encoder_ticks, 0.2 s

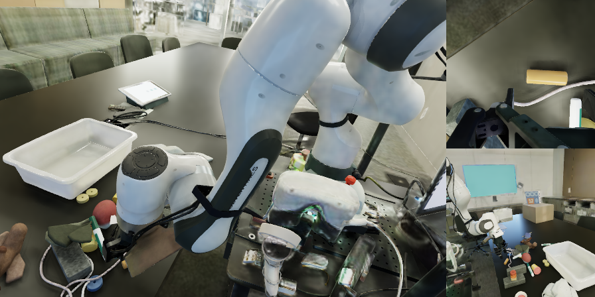R joints 74 44 -28 -127 15 165 73, 420 321 70, 21 -18 -96, 57 82 -3, 74. Camera 181 675 644, 16 -84 -52, -95 -28 16
2893,2554,1731,606,2215,3929,2875,74

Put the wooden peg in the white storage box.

2880,2590,1746,632,2231,3953,2891,74
